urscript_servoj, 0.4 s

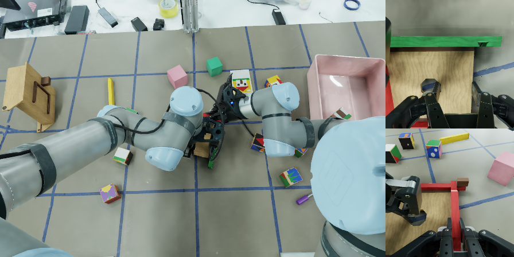R joints 91 -57 118 -168 -48 -67, 567 -49 34, 20 68 -71, 96 -27 0, 15. L joints -116 -118 -107 -44 90 80, 463 5 16, 0 -1 -100, -96 27 0, 56. Camera 177 -20 801, 41 3 -91, -2 -100 -4
servoj([1.5845, -0.9990, 2.0573, -2.9305, -0.8343, -1.1729]) # right
rq_move(211) # right
servoj([-2.0162, -2.0613, -1.8747, -0.7713, 1.5673, 1.3977]) # left
rq_move(92) # left

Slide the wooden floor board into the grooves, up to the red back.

rq_move(152) # right
servoj([-2.0159, -2.0621, -1.8743, -0.7707, 1.5673, 1.3989]) # left
rq_move(47) # left
